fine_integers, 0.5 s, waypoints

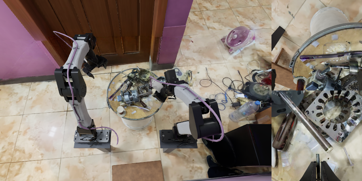R 236 -123 80, 19 49 -85, 86 -50 -9, 5. L 352 217 170, -8 -12 -99, 73 -69 3, 89. Camera -181 -27 968, 45 2 -89, 0 -100 -2
23565,-12337,8027,-23857,-13271,-5982,466,35246,21714,16968,28052,12047,-1885,8922

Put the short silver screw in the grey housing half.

31020,-15664,8414,-23786,-15238,-5156,0,35250,21711,16969,28038,12056,-1877,8960
